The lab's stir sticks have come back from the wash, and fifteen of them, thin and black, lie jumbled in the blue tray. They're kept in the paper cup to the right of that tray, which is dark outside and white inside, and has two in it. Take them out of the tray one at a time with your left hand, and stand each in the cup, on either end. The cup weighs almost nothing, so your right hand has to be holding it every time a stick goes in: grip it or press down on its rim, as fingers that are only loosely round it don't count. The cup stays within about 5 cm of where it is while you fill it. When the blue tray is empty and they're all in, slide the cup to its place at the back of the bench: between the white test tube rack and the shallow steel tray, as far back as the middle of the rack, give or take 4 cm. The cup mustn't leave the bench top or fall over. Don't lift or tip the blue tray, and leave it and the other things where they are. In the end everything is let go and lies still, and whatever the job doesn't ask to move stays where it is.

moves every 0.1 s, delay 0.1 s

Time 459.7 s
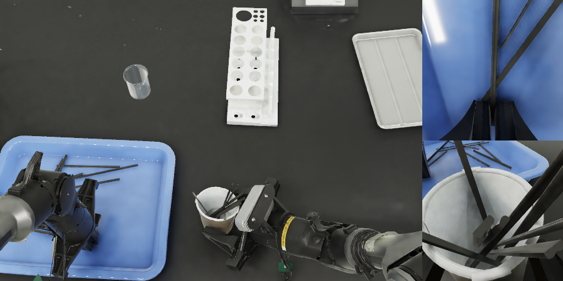C561 R493707330418541540545501589054 L438715320501600501521499598003

L499499496499500500509
L500493496
L500485496
L500478497
L500469498
L500463500
L500471500
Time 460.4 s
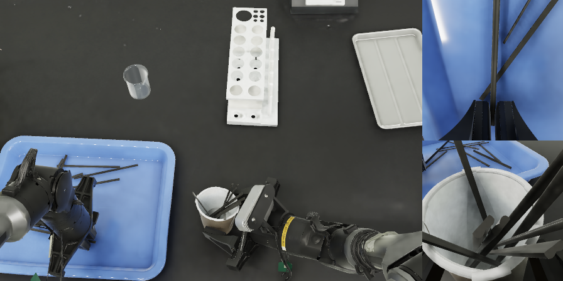C561 R493707330418541540545501589054 L438709320501600500521499598003

L500482499
L500490498
L500492499
L500492500
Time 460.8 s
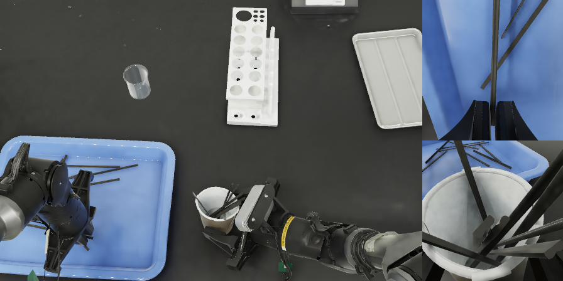C561 R493707330418541540545501589054 L438706320501600500521500598003

L500492500
L500494500
L500496500
hold
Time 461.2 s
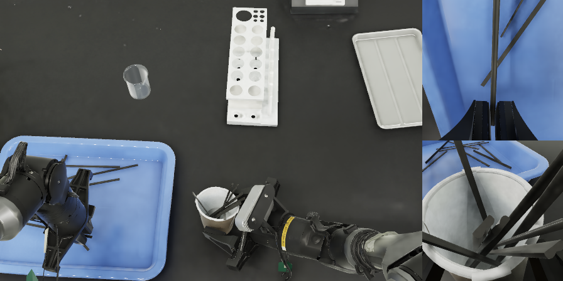C561 R493707330418541540545501589054 L438705320501600500521500598003

hold
hold
hold
L516487502504499493500
L532475503508498486500
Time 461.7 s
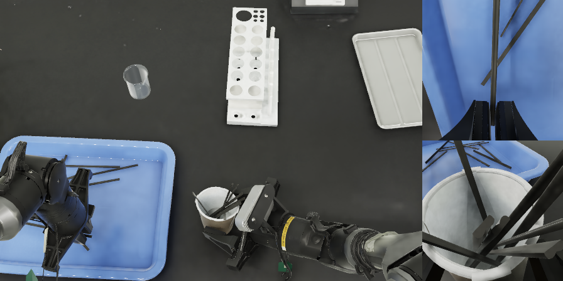C561 R493707330418541540545501589054 L438704320501600501521499598003

L545465504509498480500
L551462504509498477500
L553461505508499475500
L553460505508499475500
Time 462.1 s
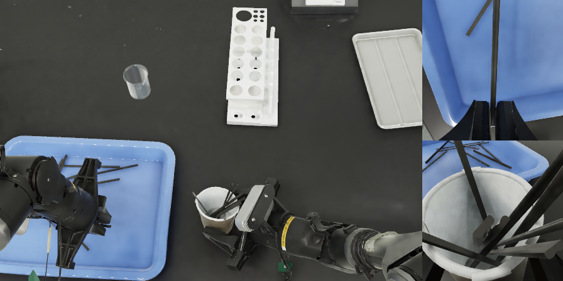C561 R493707330418541540545501589054 L451692321523597511516485598003

L553459505507499474500
L553458505507499474500
L553457505505500473500
L553456506504500472500
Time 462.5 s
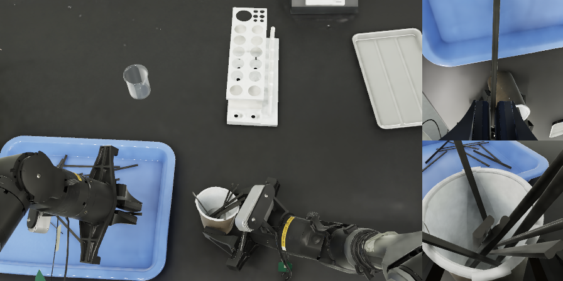C561 R493707330418541540545501589054 L466680321546587517510476597003

L553455507503500471500
L553455507502500471500
L553455508500500470500
L553457509498500470500
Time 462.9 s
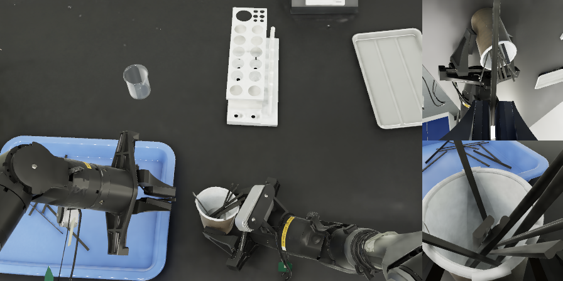C561 R493707330418541540545501589054 L479669322565574517506473596003

L552462511495500471500
L550466512494500472500
L539473510494500478500
L539479512492500478500
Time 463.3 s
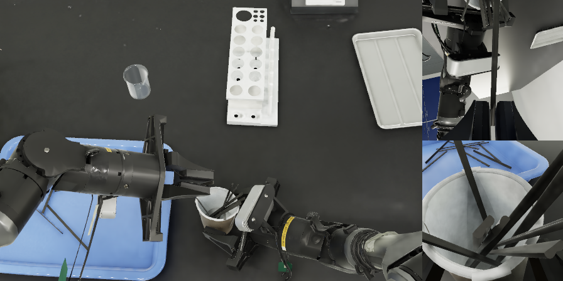C561 R493707330418541540545501589054 L494660324582555513501477597003

L543483515489499477500
L535485512491499480500
L523497515487495482500
L513508519484492484500
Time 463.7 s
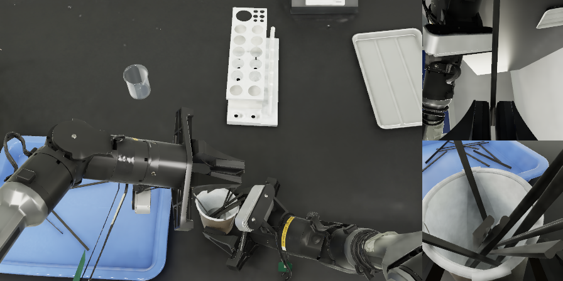C561 R493707330418541540545501589054 L503660327589544508498486599003

L505520516486492486500
L498528510490494489500
L494526507494495491500
L494520505496496492500
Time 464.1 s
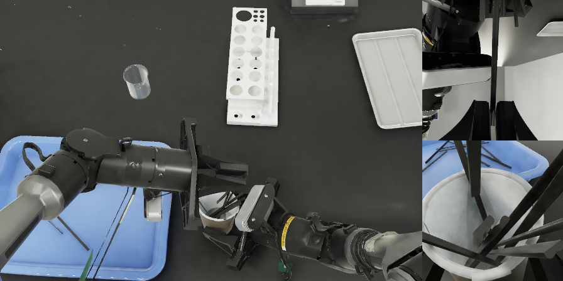C561 R493707330418541540545501589054 L504670330591541507494498600003

L496514504497496492500
L497509503498497492500
L498506502498497492500
L499500502498497492500
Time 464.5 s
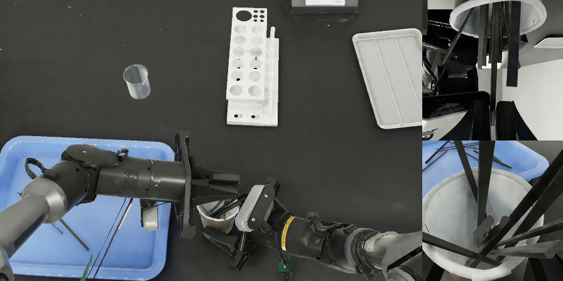C561 R493707330418541540545501589054 L501679330591541508492499600003

L500498501498497492500
L501496501498498492500
L501496501498498492500
L501496501497498492500
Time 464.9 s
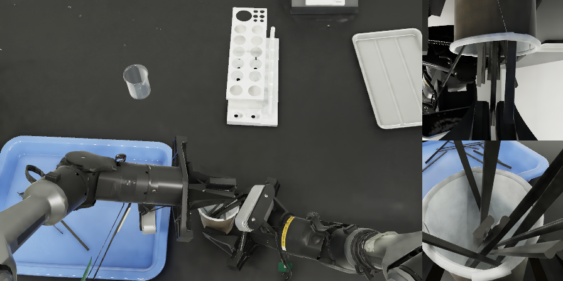C561 R493707330418541540545501589054 L500683330591540508492498600003

L501496500497498492500
L501495500497498492500
L502492499498498492500
L503489499498498492500
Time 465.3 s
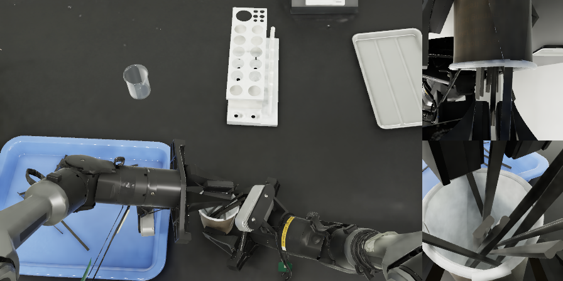C561 R493707330418541540545501589054 L499686331591541508491498600003

L504487500498498492500
L504487500498498492500
L504487500498498492500
L504487500498499492500
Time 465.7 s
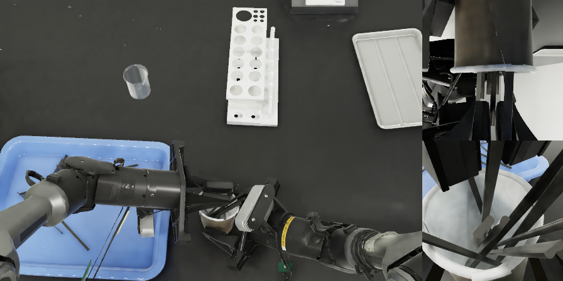C561 R493707330418541540545501589054 L499686330591540509491499600003

L503488500498499493500
L502491500498500495500
L501495500499500497500
L501498499
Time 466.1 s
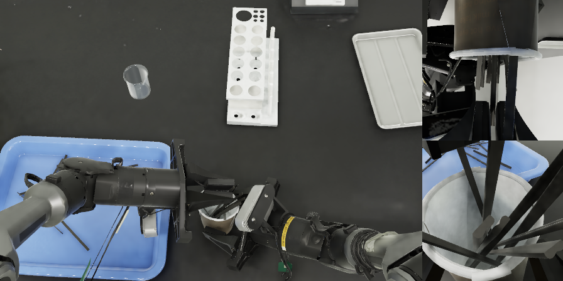C561 R493707330418541540545501589054 L500683330593535509490501600003

hold
hold
hold
L500500500500500500514
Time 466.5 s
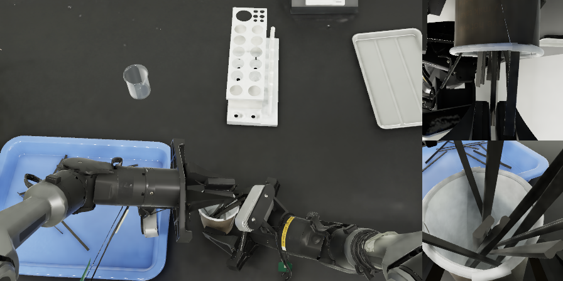C561 R493707330418541540545501589054 L500683331593534509490501599003

L500500500500500500510
hold
hold
hold
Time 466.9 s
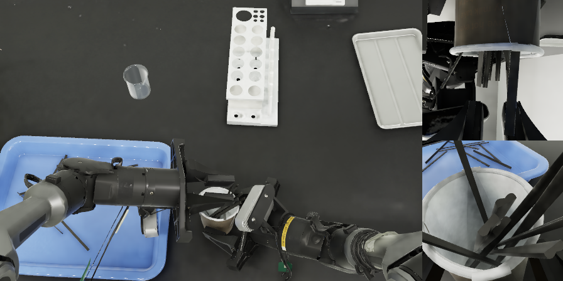C561 R493707330418541540545501589054 L500683331593534509490501599013

hold
L495497499502501502500
L490494499505501503500
L480491498509502507500
L473488497513503510500
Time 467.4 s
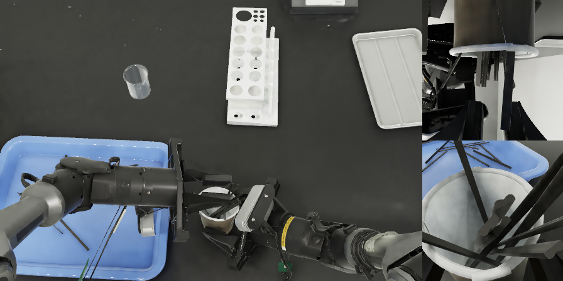C561 R493707330418541540545501589054 L498683331593536510490499600013

L464490496515504514500
L458494496516504517500
L467498498512503514500
L466501498511502515507
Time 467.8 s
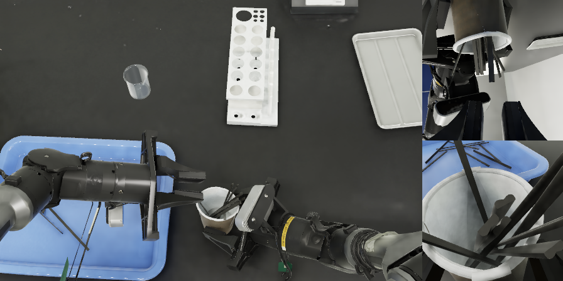C561 R493707330418541540545501589054 L485679330588547512496481598013

L462503500512502517507
L468502501510501515500
L465505502510501517500
L461506503511501519500
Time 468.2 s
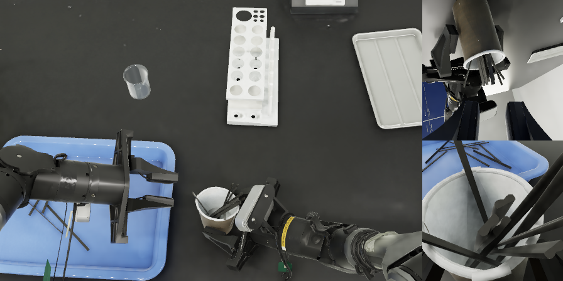C561 R493707330418541540545501589054 L477679328581556514503473596020

L467505505509500516500
L464506507510501518500
L459507508510501520500
L465506509509500517500
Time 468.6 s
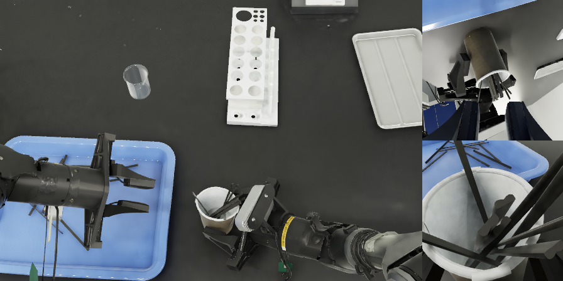C561 R493707330418541540545501589054 L465681327571569516513466593020

L463508509508501519500
L459510509508502521500
L464508511508501518500
L461511511507502520500
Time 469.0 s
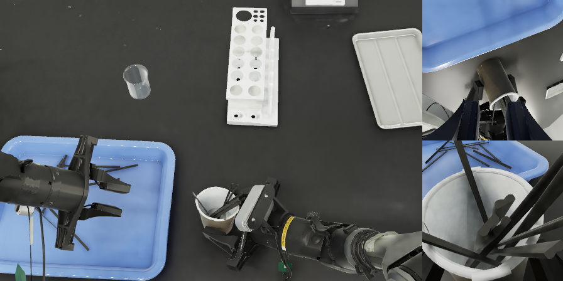C561 R493707330418541540545501589054 L455683326559579516523465591020

L457513511507503522500
L463510511507502519500
L460512512506503520500
L456514513505505523500
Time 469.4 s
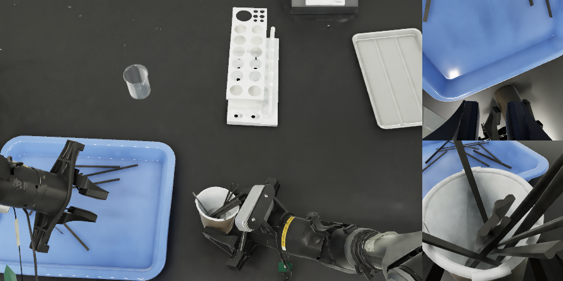C561 R493707330418541540545501589054 L446687325546588514532469589020

L462512514506504520500
L459516513504505521500
L457519513502507522500
L462517515503506519500
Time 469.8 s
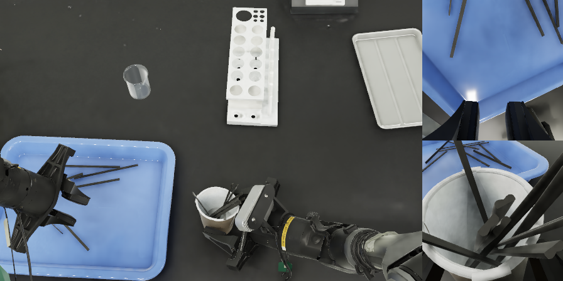C561 R493707330418541540545501589054 L436691325531595510544476587020

L464517515502507518500
L466516515502507517500
L466516515502507517500
L471513515503507516500
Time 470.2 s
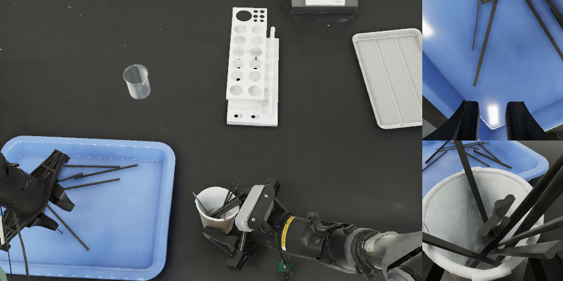C561 R493707330418541540545501589054 L429695324521598505551485585020

L475513516504507514500
L478512516504507513500
L481512517504507512500
L483511518504508511500
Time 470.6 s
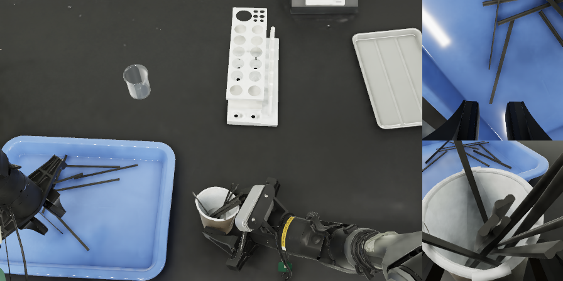C561 R493707330418541540545501589054 L425699324512599499557494582020

L483510518505508511500
L483509518505508511500
L484509518505508511500
L485507518506507509500
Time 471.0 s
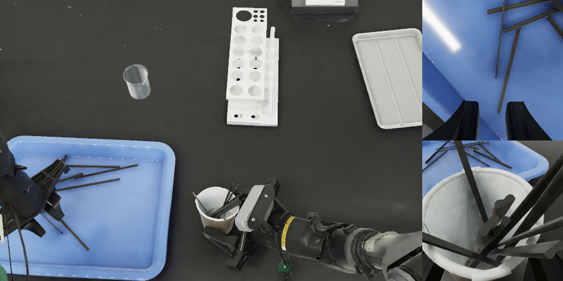C561 R493707330418541540545501589054 L423701324508600496560499580020

L487504519507506508500
L488502519507505507500
L488502518507504507500
L488502518507504507500
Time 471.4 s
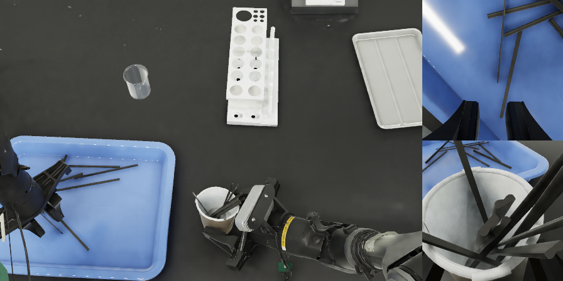C561 R493707330418541540545501589054 L423702324507600495561500579020

L488502517507504507500
L490501515506503506500
L493500511505502504500
L496500507503501502500
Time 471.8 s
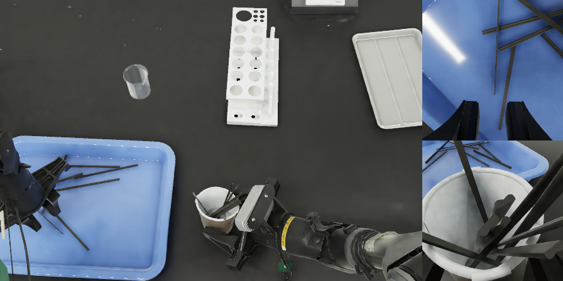C561 R493707330418541540545501589054 L421703327502600498564500577020

L498500504
hold
hold
hold
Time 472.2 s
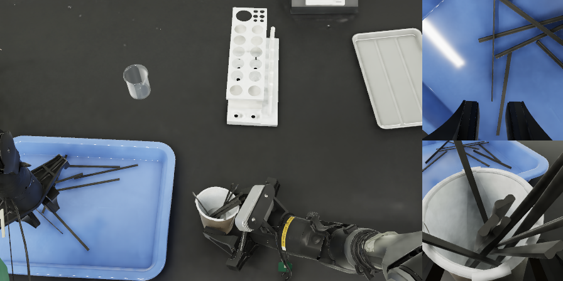C561 R493707330418541540545501589054 L420703328501600500564499577020

hold
L501515500
L502530499
L502531498500501500500
L501530496
L501526496
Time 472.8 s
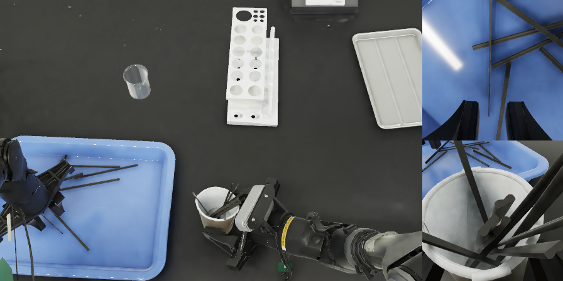C561 R493707330418541540545501589054 L420710329501600501565498576020

L501521496
L501516496
L501509496499500500495
L501506495499501500495
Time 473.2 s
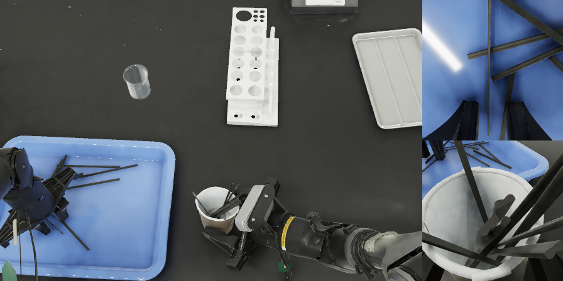C561 R493707330418541540545501589054 L420716329501600502565498576018

L501506493498500500495
L500506493498500500495
L500505492498500499495
L500506491497500499495
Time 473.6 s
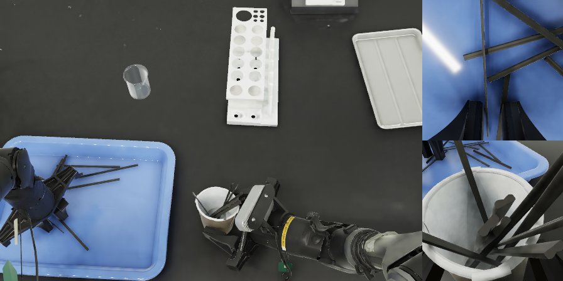C561 R493707330418541540545501589054 L420716330501600503565497576012

L500505491497500500495
L500505492497500500495
L500505491497500500500
L499505491497500500500
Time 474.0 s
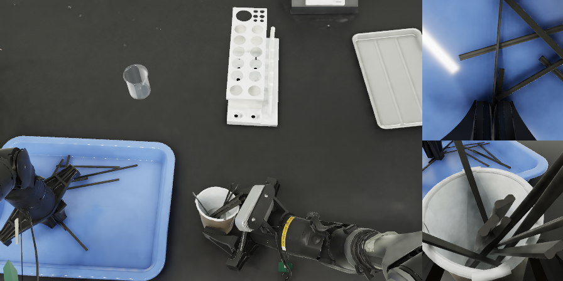C561 R493707330418541540545501589054 L421716330501600504565496576001

L500505492497500500500
L500505492497500500500
L500499492497500500500
L499494491497500500500
L497492491497500500500
L496491491497500499500
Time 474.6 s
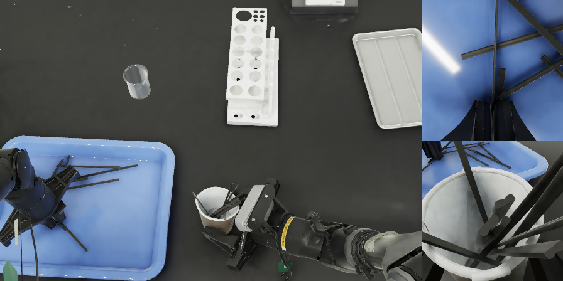C561 R493707330418541540545501589054 L421716329501600502565498576001

L495489494
L494486497
L496481499
L498476501
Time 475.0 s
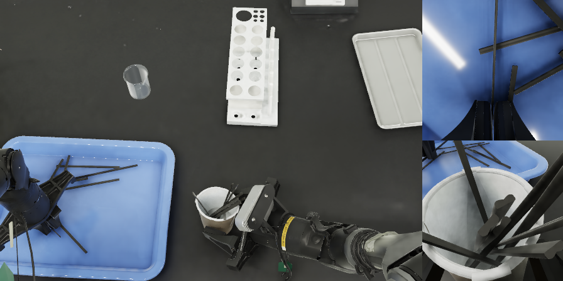C561 R493707330418541540545501589054 L419714327501600499566500575001

L498471503
L498468505
L498474506
L499482505
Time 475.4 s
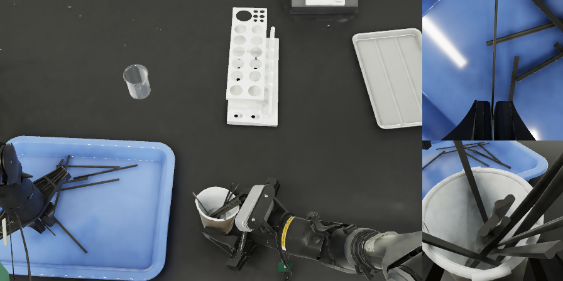C561 R493707330418541540545501589054 L419709326501600499566500575001

L499488505
L499489505
L499489505
L499489505
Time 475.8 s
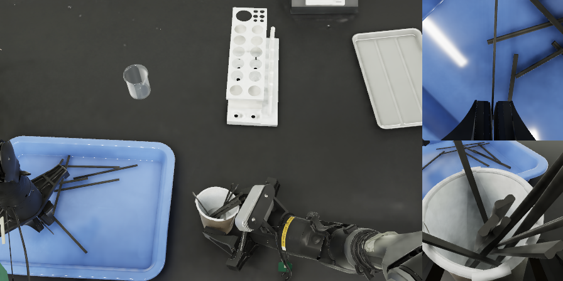C561 R493707330418541540545501589054 L418707326501600499566500575001

L500491505
L500495503
L501498501
hold
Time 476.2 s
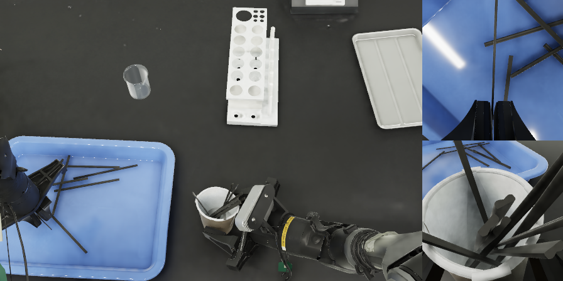C561 R493707330418541540545501589054 L418705327501600501566499575001

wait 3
L514494501502498496500
L528488501504495492500
L539484500505494488500
L532489498503495490500
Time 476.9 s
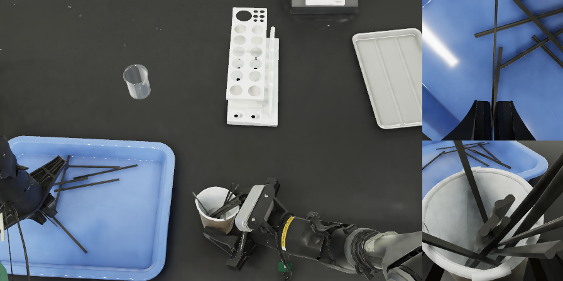C561 R493707330418541540545501589054 L424701328508600505563491577001

L533489497502495489500
L536488496502494488500
L542484497503493486500
L532490497502494489500
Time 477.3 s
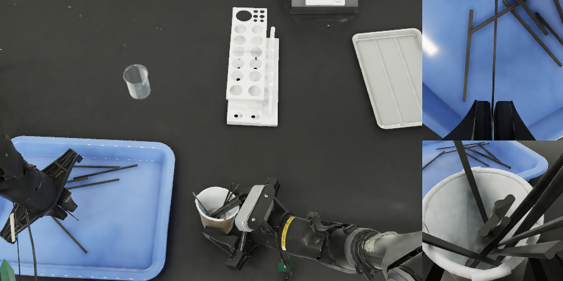C561 R493707330418541540545501589054 L435696328519598510557480580001

L532489497501494488500
L536487497501494487500
L542483497502493484500
L551477497501492480500
